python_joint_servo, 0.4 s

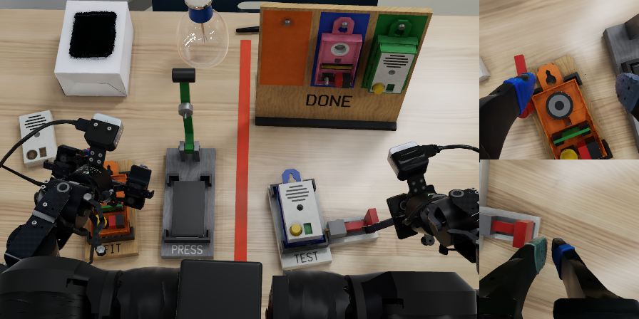R joints 16 71 -57 97 65 -9 -29, 253 -243 87, 40 14 -91, 34 -94 1, 3. L joints -1 -39 25 92 -36 5 35, 318 193 90, 64 -14 -76, -26 -96 -4, 73. Camera -99 -8 1012, 42 1 -91, 2 -100 0
right.servo_j([0.283, 1.231, -0.996, 1.697, 1.140, -0.152, -0.512])
right.gripper.move(0.003)
left.servo_j([-0.019, -0.685, 0.429, 1.603, -0.626, 0.096, 0.603])
left.gripper.move(0.073)

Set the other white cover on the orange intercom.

left.servo_j([-0.094, -0.630, 0.236, 1.275, -0.697, 0.105, 0.495])
left.gripper.move(0.074)
